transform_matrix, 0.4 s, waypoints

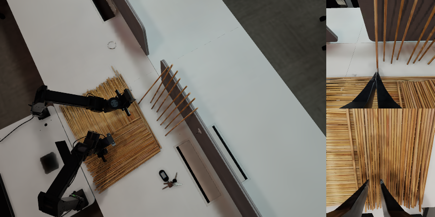R 267 -100 86, 21 -1 -98, 2 -100 2, 25. L 545 57 134, 82 -1 -58, -2 -100 -1, 0. Camera 542 -332 1303, 11 22 -97, 87 -49 -1
right matrix: 0.977 0.022 0.213 0.267 0.026 -1.000 -0.014 -0.100 0.213 0.019 -0.977 0.086; gripper: 0.025
left matrix: 0.578 -0.015 0.816 0.545 -0.017 -1.000 -0.007 0.057 0.816 -0.010 -0.578 0.134; gripper: 0.000

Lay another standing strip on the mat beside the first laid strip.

right matrix: 0.974 0.020 0.225 0.269 0.024 -1.000 -0.016 -0.101 0.225 0.021 -0.974 0.087; gripper: 0.026
left matrix: 0.502 -0.005 0.865 0.607 -0.025 -1.000 0.009 0.059 0.864 -0.027 -0.502 0.102; gripper: 0.026
